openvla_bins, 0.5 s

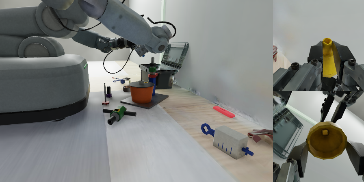R 80 -284 909, 3 -32 95, -59 -77 -24, 52. L 69 -292 956, 91 3 -42, -11 -95 -30, 14. Camera 331, 0 -96 -27

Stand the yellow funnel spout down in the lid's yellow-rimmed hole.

128 128 128 128 128 128 29 128 128 128 128 128 128 95
